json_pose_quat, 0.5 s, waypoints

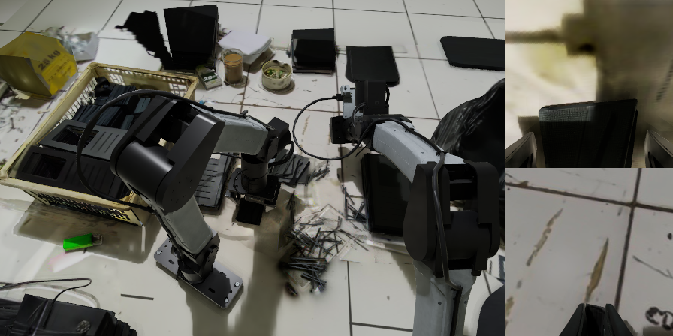R 489 130 74, 51 45 -74, 65 -76 -2, 14. L 202 219 14, -5 -1 -100, 32 -95 -1, 71. Camera -122 6 717, 48 32 -82, 55 -84 0
{"right": {"position": [0.489, 0.130, 0.074], "rotation": [0.133, -0.877, -0.317, -0.336], "gripper": 0.014}, "left": {"position": [0.202, 0.219, 0.014], "rotation": [0.001, -0.987, -0.161, 0.027], "gripper": 0.071}}

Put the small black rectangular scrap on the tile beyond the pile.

{"right": {"position": [0.484, 0.185, 0.054], "rotation": [0.181, -0.821, -0.400, -0.366], "gripper": 0.009}, "left": {"position": [0.210, 0.219, 0.020], "rotation": [0.000, -0.987, -0.162, 0.009]}}
